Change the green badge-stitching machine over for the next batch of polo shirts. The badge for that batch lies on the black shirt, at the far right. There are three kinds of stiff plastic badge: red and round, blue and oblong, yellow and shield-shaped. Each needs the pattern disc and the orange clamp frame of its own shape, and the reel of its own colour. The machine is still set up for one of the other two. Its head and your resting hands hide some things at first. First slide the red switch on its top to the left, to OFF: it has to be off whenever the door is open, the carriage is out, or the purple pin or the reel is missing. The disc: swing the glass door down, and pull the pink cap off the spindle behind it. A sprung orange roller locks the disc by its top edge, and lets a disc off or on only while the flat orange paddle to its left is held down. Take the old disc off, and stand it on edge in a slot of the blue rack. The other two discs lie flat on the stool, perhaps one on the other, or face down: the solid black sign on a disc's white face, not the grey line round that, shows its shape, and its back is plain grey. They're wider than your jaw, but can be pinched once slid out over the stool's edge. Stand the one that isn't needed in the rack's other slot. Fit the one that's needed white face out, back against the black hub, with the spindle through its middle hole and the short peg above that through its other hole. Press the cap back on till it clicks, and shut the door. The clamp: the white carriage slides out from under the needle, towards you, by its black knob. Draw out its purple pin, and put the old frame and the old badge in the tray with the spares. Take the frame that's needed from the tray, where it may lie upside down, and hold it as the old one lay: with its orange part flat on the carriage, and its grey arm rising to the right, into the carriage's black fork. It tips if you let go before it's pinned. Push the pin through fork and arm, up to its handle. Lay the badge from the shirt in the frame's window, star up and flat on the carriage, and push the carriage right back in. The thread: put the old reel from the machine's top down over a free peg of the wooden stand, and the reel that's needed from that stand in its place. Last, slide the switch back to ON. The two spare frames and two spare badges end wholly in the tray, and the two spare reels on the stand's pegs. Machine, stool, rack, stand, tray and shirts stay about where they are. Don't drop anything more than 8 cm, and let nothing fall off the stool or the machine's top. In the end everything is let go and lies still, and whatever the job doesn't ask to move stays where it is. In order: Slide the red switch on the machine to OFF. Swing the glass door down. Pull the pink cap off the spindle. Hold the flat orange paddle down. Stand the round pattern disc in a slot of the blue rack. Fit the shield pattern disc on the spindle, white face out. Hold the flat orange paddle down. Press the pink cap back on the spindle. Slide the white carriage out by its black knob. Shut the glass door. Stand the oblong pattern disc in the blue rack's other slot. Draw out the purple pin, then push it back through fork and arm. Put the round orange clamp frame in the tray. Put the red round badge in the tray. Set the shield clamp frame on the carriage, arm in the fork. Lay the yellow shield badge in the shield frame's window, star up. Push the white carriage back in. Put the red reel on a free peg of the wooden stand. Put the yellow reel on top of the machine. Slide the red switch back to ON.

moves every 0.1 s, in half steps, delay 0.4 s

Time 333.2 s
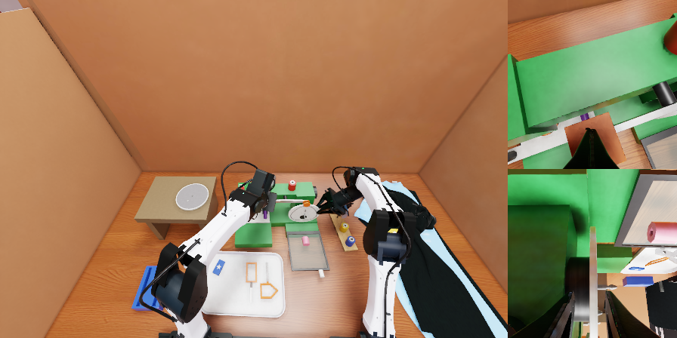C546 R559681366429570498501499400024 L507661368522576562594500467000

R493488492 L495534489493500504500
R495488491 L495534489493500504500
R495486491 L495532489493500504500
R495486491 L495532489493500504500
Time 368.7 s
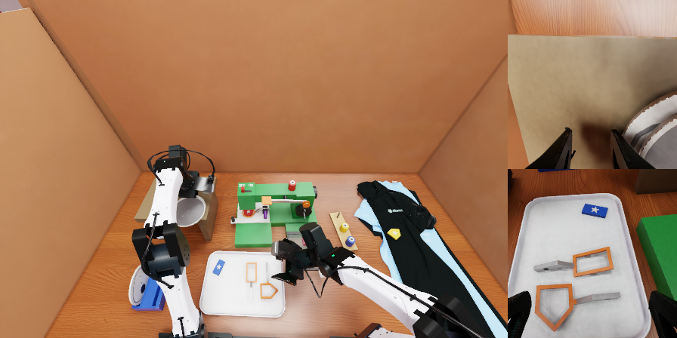C546 R510682313422562509512500599087 L434662380503593537495538407029

L486442489525494501500
L491438482525496499500
L494454479516496497500
L493474477506496498500
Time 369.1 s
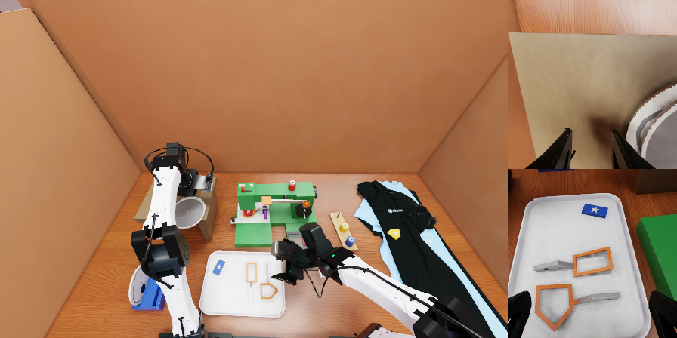C546 R510682313422562509512500599087 L434657380502591540495540409029

L492488479
L492492479
L492492479
L492492479
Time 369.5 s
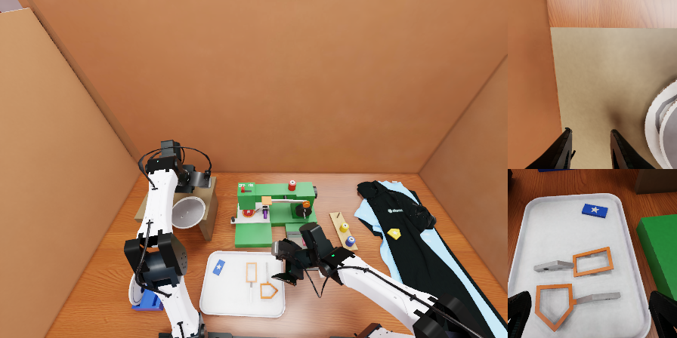C546 R510682313422562509512500599087 L433650381501586551495551414029

L493490483
L495490489
L498494492
L501502496
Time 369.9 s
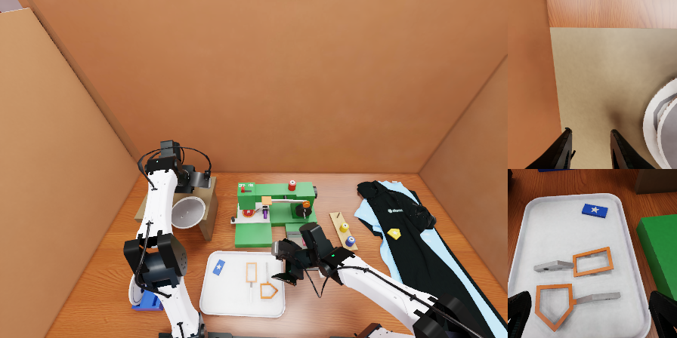C546 R510682313422562509512500599087 L433650380501586551495551414029

L501504498
hold
hold
hold
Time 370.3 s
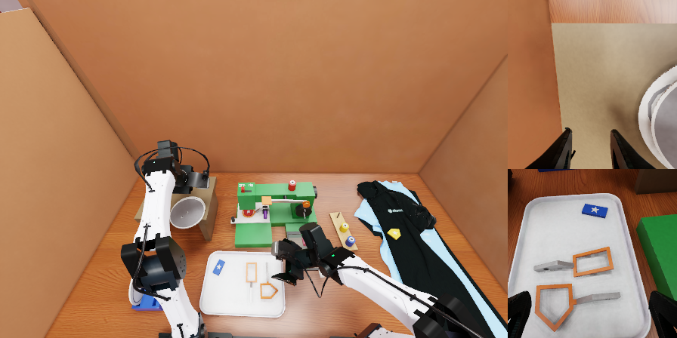C546 R510682313422562509512500599087 L432648379501585552496552415029

L499516498
L499530498
L498526501
L498522501
L496518501
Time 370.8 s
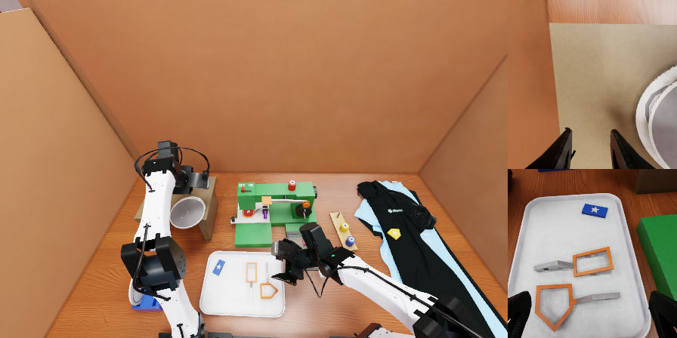C546 R510682313422562509512500599087 L432649378501586551497551414029

L498516501
L498512501
L498510501502502499500
L498508499
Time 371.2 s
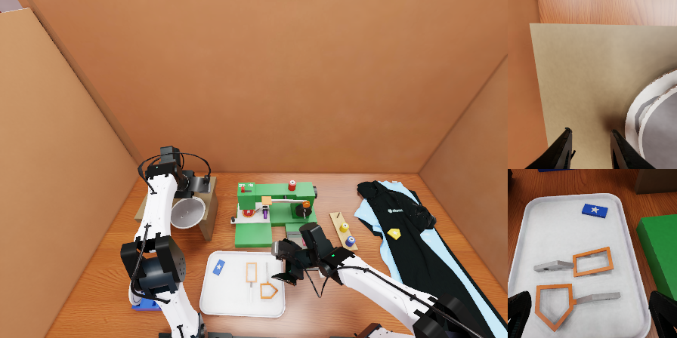C546 R510682313422562509512500599087 L432655377501587550497550414029

L498504501
L499504498
L499504498
hold
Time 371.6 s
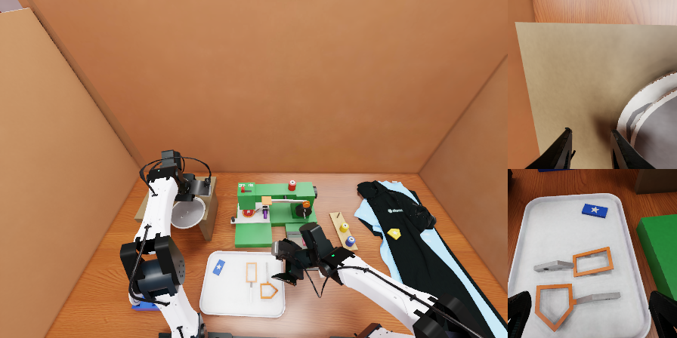C546 R510682313422562509512500599087 L432658377501587550498550413029

hold
L499496504
L499496504
L499496502
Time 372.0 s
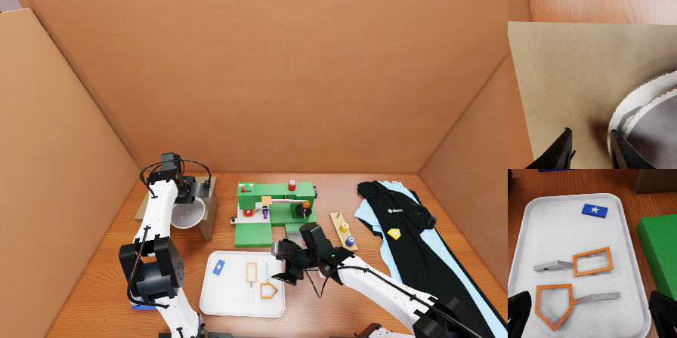C546 R510682313422562509512500599087 L432660375502587550498550413029

hold
hold
hold
hold
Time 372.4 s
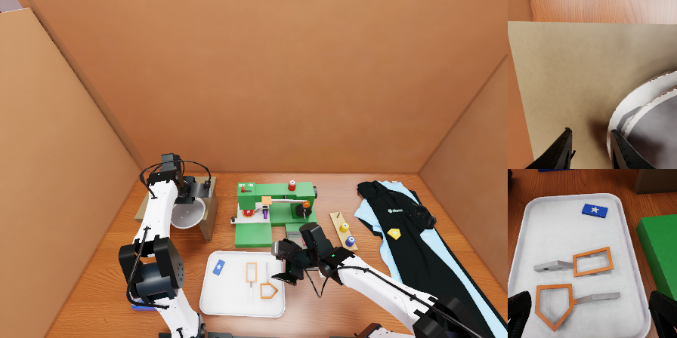C546 R510682313422562509512500599087 L432660376502586550498550414029

L501500496
L501500489
L499500484
L499498482
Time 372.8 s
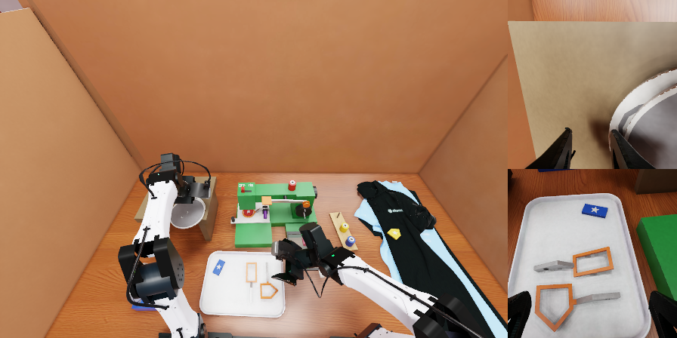C546 R510682313422562509512500599087 L432659376502586551497551414029

L499500482
L499502484
L498490494502500501500
L499476504506500500500
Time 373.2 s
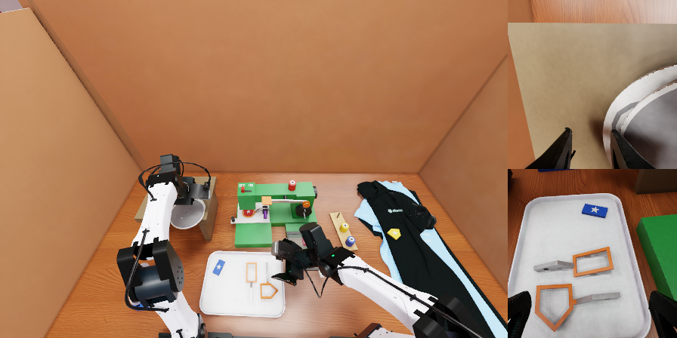C546 R510682313422562509512500599087 L432659374502586551497551414029

L499462511515500500500
L500450515521500500500
L500444513525498499500
L502450508522498498500
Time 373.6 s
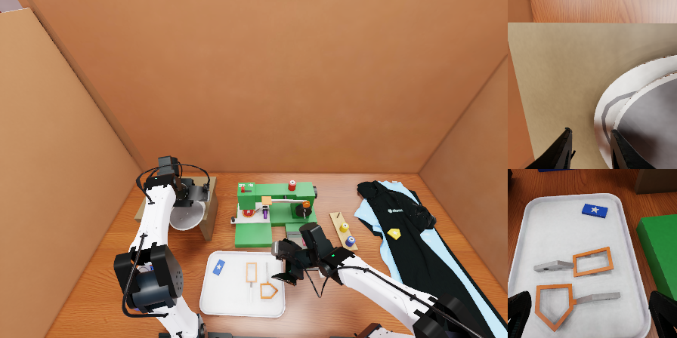C546 R510682313422562509512500599087 L432658372502585552497552415029

L503478503512500497500
hold
L500508500
L500508500
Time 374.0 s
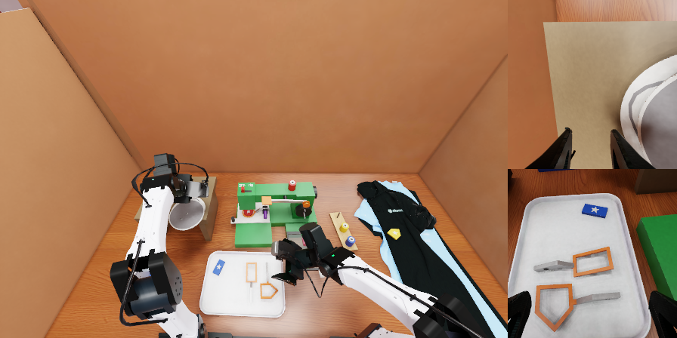C546 R510682313422562509512500599087 L432650374501578562496562422029

L501508502
L501508502
L501508502
L501506502
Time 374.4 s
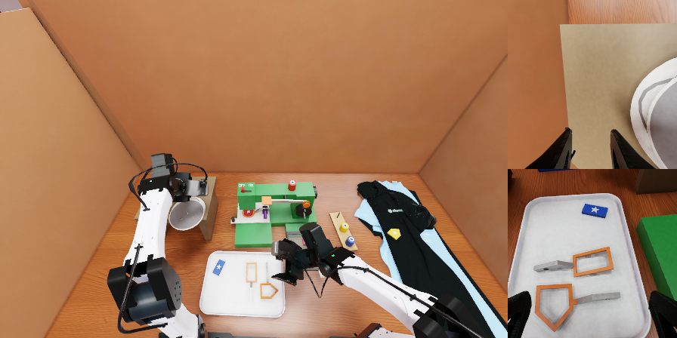C546 R510682313422562509512500599087 L432647374502576565496565425029

L501506502
L501506502
L501506502
L501506502
L501506502
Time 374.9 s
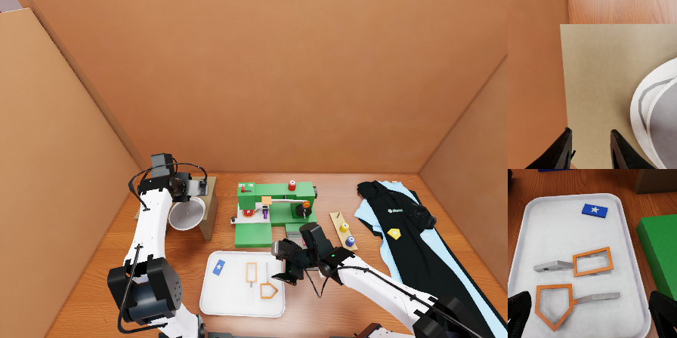C546 R510682313422562509512500599087 L432647374502576565496565424029

L501506502
L499498475508500500500
L498490451518500499500
L496476430527502498508
L498452428535504500508
L496452428539512499529
L492466429539518497525
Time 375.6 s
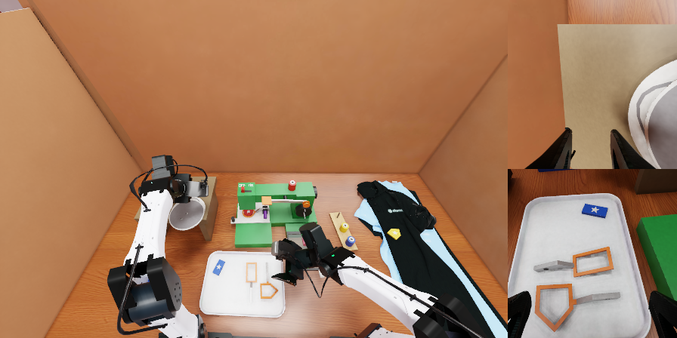C546 R510682313422562509512500599087 L432650373502575566497566425029

L483468428540524494512
L483462428542530494500
L498464451532528497500
L504464449535530498500
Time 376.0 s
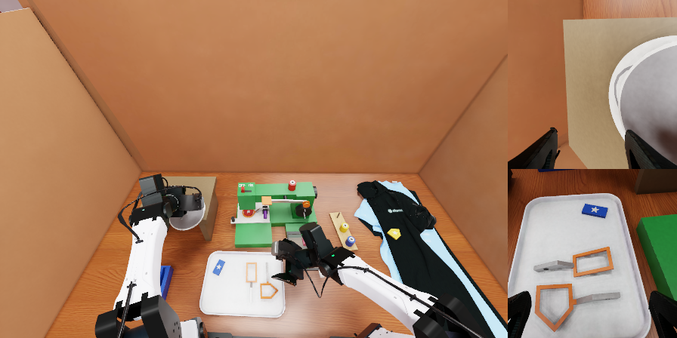C546 R510682313422562509512500599087 L429646362503562578499579438056

L497468440539532499500
L500474450529524500500
L508486448534528501500
L505498438539530499500
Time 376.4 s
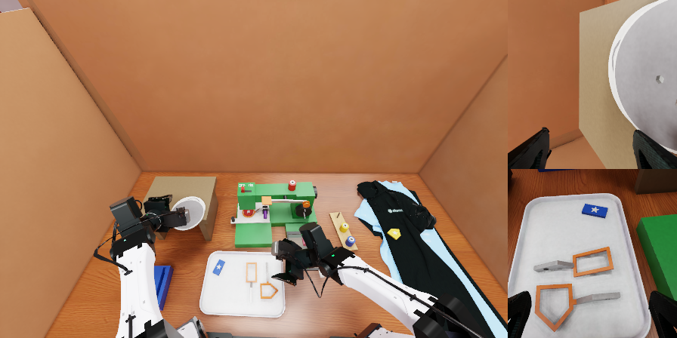C546 R510682313422562509512500599087 L422643352511546588500589454062

L505504446529524498500
L520520455526526497500
L522530456529526500500
L518554449527522494500
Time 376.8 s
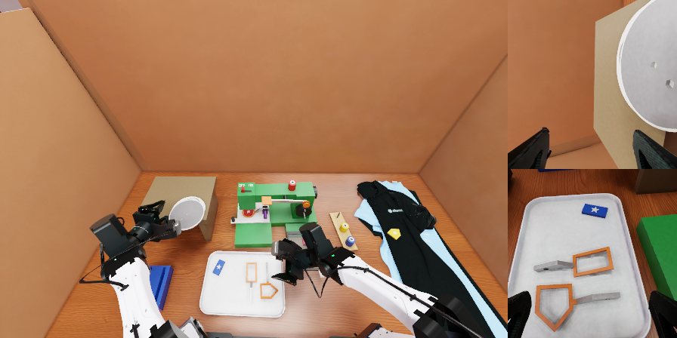C546 R510682313422562509512500599087 L418642344519530594498595470062

L524560453522522491500
L528562461514520485500
L526556467508516483500
L520542475503512482500
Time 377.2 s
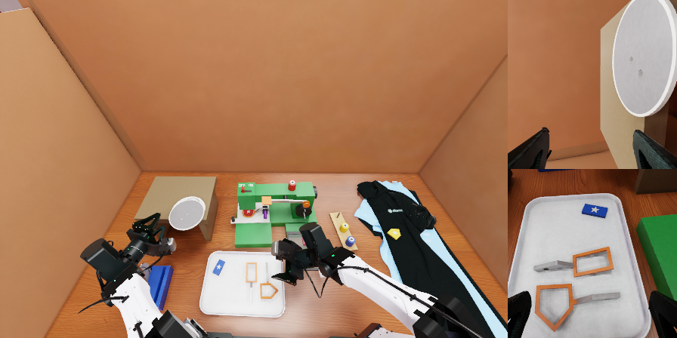C546 R510682313422562509512500599087 L417647336526514595495599487062

L519534488499510484500
L520526498500508485500
L518522503499504488500
L513518509496502487500
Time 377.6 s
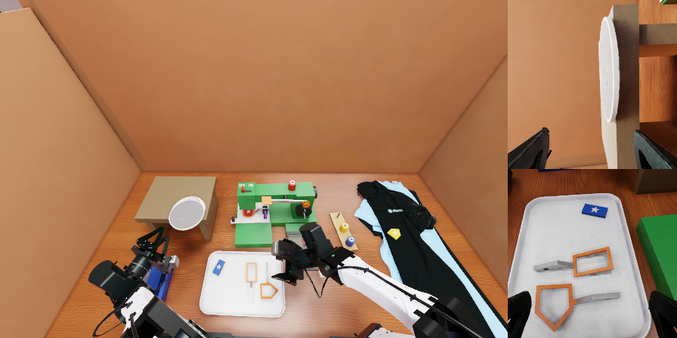C546 R510682313422562509512500599087 L419656330534503594494600499062

L513510515497502490500
L510504520
L508504521498496494500
L506502521
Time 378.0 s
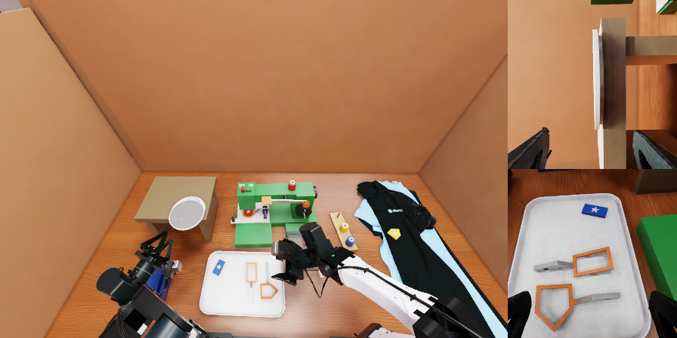C546 R510682313422562509512500599087 L421660329537500593497600501062

L501502516499494498500
L497502511
L498502507
L498500507
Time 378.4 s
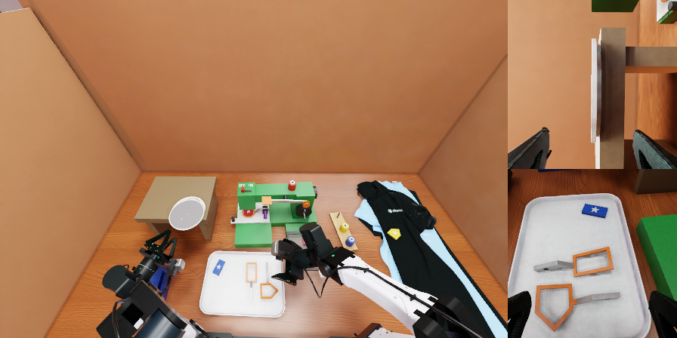C546 R510682313422562509512500599087 L423661332540499592499600501062

L500500506
L500500506
hold
hold
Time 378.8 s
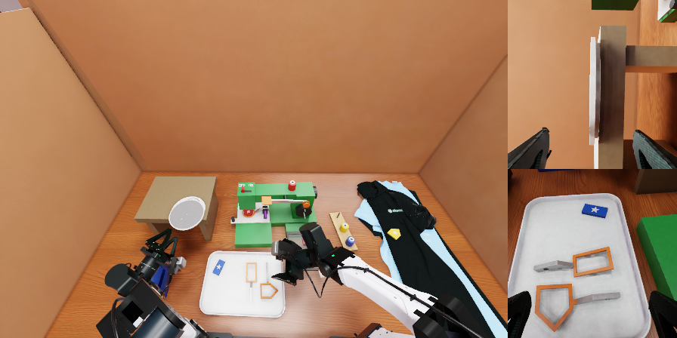C546 R510682313422562509512500599087 L423661333539499592500600501062

hold
hold
hold
R505488503502504506488 L502492514501500502500
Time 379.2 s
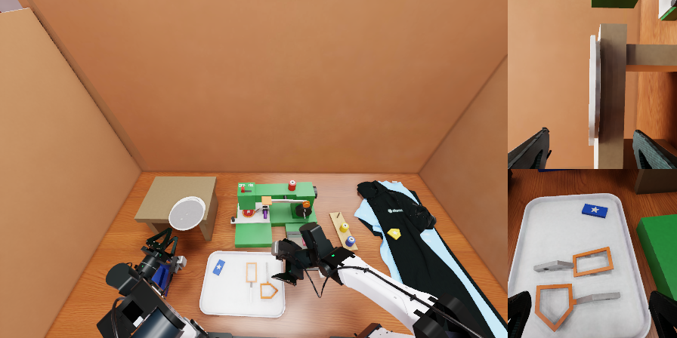C546 R510682313422562509512500599087 L423662333538499593500600501062

R512476507504508513488 L502484529504500505500
R521460508507514523468 L506490534503500503500
R526450505505516532474 L506494536501498502500
R528446502504518534488 L499496525
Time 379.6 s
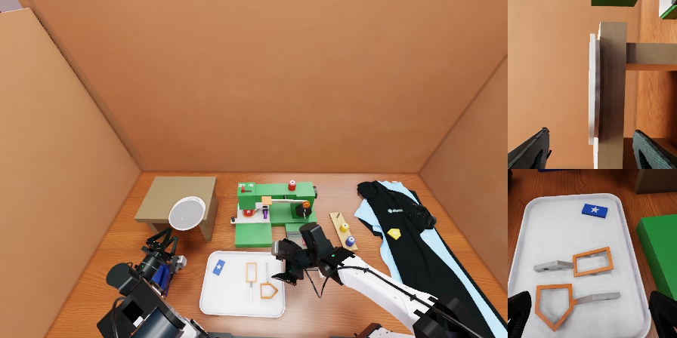C546 R510682313422562510512500599084 L423662334537499593500600501062

R527446498501518537500 L492492517
R527448498499518538500 L486490510
R529452498496516537500 L490490507
R529454500494516537500 L490490507502500501462
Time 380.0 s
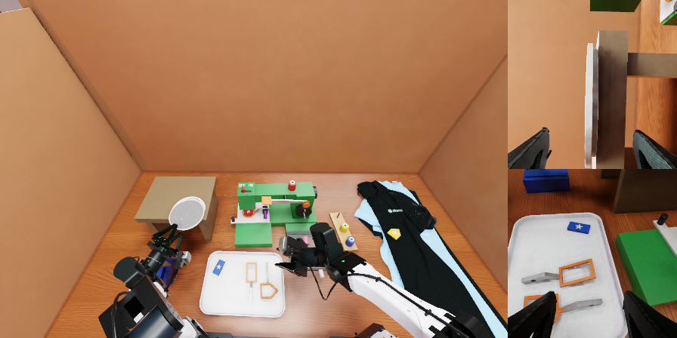C546 R514674317416550522521493598051 L427662338539500592501600500062

R527454500494516537500 L490490507502500501462
R528456502492518538500 L493490506502500501482
R530460504492518538500 L497492503
R526468505489516532500 L498494501502500501476
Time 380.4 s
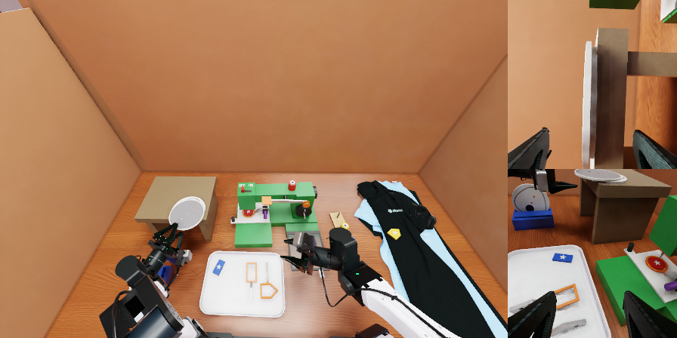C546 R519663319411528535533489594051 L427662338537500593501600500052

R523478506487514527500 L498496501501500502476
R516492506487510519500 L497478490500500500494
R510504505488506510500 L494454479
R507510504489506505500 L499446475499496498500
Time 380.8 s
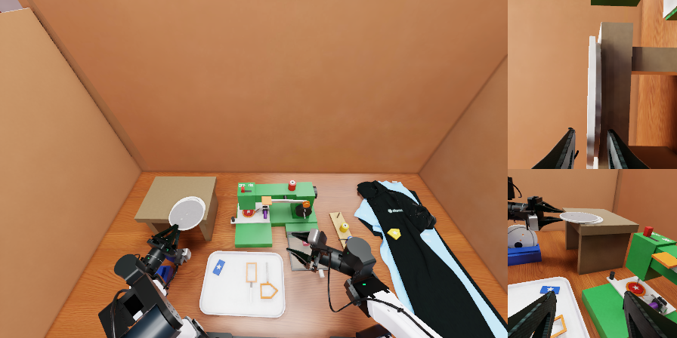C546 R523653320411507544543490590051 L426662339537499593500600501015

R506510505492504502500 L504444478501496496500
R506510505494504502500 L514468485497498490497
R506508505496504501500 L518490489491498482497
R503508503 L522504491487498479497
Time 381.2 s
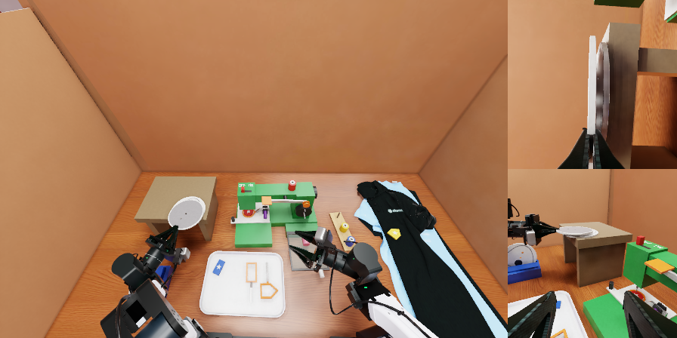C546 R525650320411500546546497589051 L425659338537501593503600498004

R503506503 L526508490487496477497
R501504504 L531496493485494471497
L533484492484492465497
L532466495485490463497
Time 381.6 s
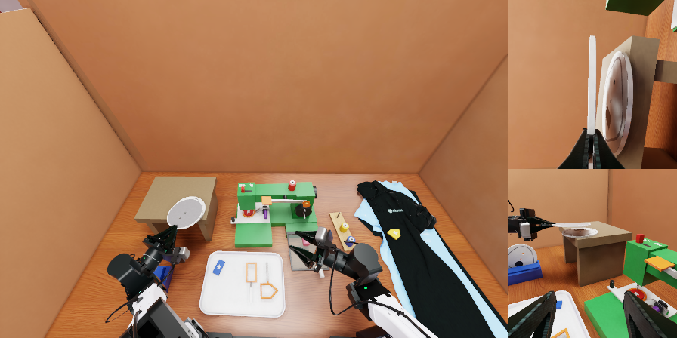C546 R525650320412500547547499588051 L427655336536502593510599494004

L530456495484490461497
L528454496484488459497
L526450497484486461497
L528454496484486459497
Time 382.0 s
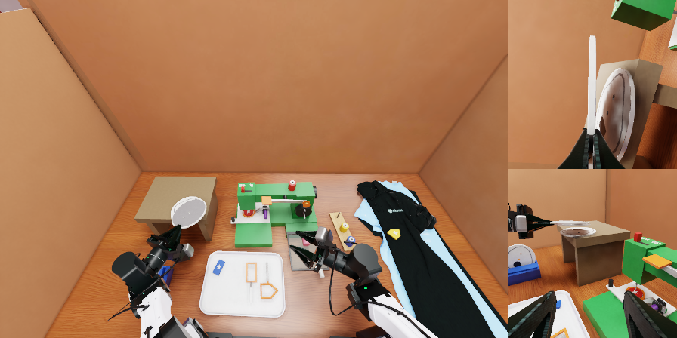C546 R525651320412500548548500588051 L432653335534504594525596486004

L527456494484486459497
L526456495483486457497
L526456495483486457497
L524458495483486457497
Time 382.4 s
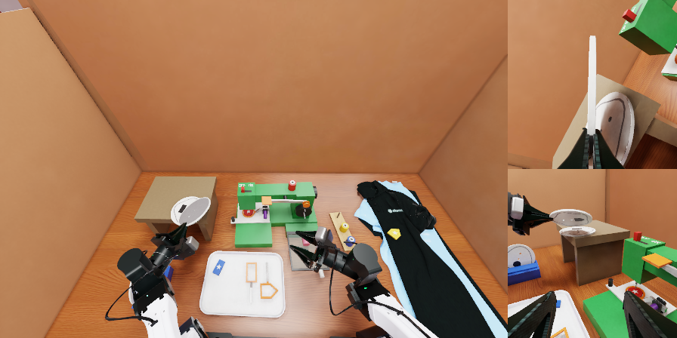C546 R525651321412500548548500588051 L438648334531509595547585477004

L523460493483484457497
L521464494483484457497
L519468494483484457497
L516474497483484457497
